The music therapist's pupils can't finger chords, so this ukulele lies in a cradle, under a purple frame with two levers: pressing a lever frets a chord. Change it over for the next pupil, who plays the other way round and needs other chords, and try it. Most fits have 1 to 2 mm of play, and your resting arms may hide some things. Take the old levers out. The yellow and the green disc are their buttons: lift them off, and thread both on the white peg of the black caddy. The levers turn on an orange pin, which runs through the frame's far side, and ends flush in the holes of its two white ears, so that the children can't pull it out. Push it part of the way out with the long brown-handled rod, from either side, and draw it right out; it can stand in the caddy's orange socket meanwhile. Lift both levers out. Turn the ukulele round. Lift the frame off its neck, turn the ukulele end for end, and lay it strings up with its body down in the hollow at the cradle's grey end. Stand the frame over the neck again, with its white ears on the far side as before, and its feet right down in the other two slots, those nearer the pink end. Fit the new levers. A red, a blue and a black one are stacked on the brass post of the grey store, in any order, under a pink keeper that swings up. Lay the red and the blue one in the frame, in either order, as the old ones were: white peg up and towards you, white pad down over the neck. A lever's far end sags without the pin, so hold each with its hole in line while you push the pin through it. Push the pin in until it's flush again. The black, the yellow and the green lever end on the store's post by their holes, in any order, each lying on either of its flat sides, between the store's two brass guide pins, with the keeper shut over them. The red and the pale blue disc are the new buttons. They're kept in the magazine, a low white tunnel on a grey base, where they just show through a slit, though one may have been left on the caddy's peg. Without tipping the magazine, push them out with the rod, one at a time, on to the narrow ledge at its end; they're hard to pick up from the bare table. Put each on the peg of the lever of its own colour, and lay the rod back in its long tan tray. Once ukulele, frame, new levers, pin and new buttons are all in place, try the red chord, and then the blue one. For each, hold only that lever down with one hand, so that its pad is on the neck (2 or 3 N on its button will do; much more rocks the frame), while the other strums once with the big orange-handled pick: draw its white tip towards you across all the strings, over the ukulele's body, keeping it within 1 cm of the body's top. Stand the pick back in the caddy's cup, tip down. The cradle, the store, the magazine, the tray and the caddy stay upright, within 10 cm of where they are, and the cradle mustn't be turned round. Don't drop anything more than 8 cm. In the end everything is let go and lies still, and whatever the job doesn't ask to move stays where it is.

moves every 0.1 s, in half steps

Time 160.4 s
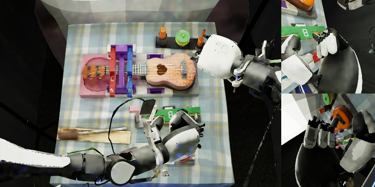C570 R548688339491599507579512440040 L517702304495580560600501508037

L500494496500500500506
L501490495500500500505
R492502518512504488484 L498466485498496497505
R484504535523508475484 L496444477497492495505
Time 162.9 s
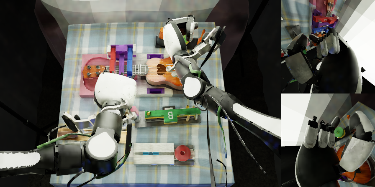C570 R541694369557565551566501425029 L483688307521598500506499600007

R515514510 L523506500
R514514508 L532494500
R507512508 L540488502
R504512507 L546488503
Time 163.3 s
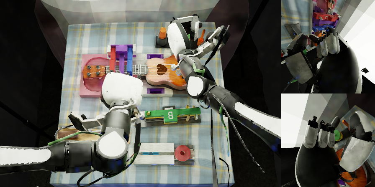C570 R544696371557565550566501425029 L486688307519598499506500600007

R503510505 L549496501
R504508502 L551502500
R504508502 L550508498
R502508503 L544514500
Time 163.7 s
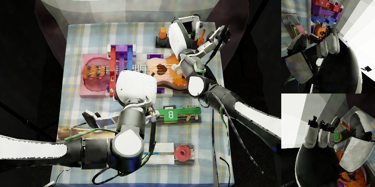C570 R545697372557565551566501425029 L496687308520598500507499600007

R501506502 L535518500
L527520498
L516518500
L509516499
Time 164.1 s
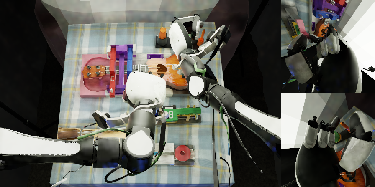C570 R545697372557565550566501425029 L500690309521598500507499600007

L502510499
L499506498
L497504499
L497504499
L497504499
L497504499
L497504499
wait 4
R497500499 L499504498
R496500498 L499506498
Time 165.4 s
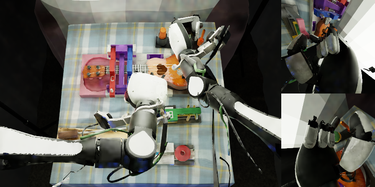C570 R545698372557565550566500425028 L501691309521598500507499600007

R496500498 L499508498
R495498496 L501508497
L502506499
L500506500
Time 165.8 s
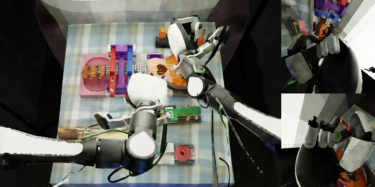C570 R544698371557565550566500425028 L501692309521598500507498600007

L499506498
L497504499
L497506499
L499506498
L499506498
L499504498
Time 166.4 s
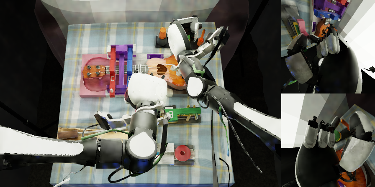C570 R544698371557565550566500425028 L501692309521598501507498600007

L499504498
L499504498
L499504498
L497504499
L497504499
R500500500500500500474 L499492498
R500500500500500500474 L499480498
R500500500500500500484 L494464501497500499515
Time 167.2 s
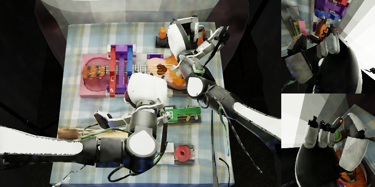C570 R544698371557565550566500425006 L500691308520598498507501600007

L487448510501502497515
L492454514505500497510
L499466514507500496507
L505478509507502496506
